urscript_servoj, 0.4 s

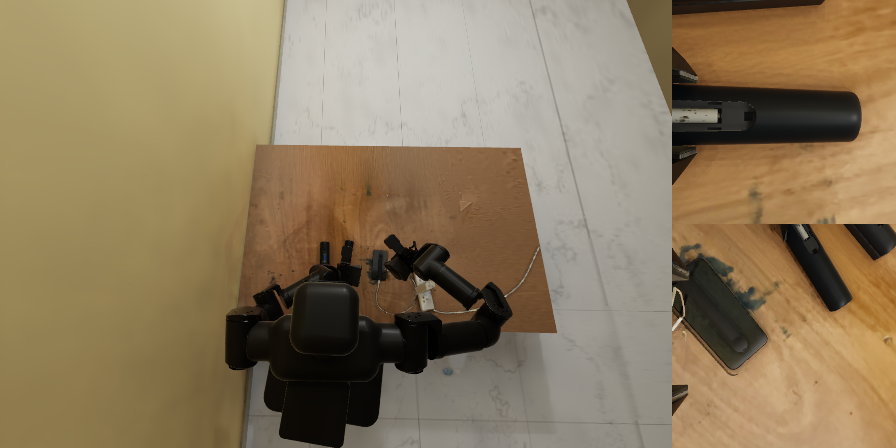R joints -14 -69 49 -117 -55 52 2, 328 -279 167, 23 24 -94, 71 -70 -1, 71. L joints -13 7 -63 -74 72 31 57, 300 -64 24, 33 -7 -94, -16 -99 1, 46. Camera 66 -30 1509, 30 1 -95, 2 -100 -1
servoj([-0.2516, -1.2071, 0.8579, -2.0475, -0.9576, 0.9140, 0.0343]) # right
rq_move(82) # right
servoj([-0.2209, 0.1166, -1.1041, -1.2829, 1.2491, 0.5358, 0.9958]) # left
rq_move(144) # left

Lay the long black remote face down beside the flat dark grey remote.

servoj([-0.2530, -1.2071, 0.8598, -2.0477, -0.9564, 0.9140, 0.0343]) # right
rq_move(79) # right
servoj([-0.2458, 0.1125, -1.1463, -1.2366, 1.2614, 0.5016, 0.9706]) # left
rq_move(195) # left
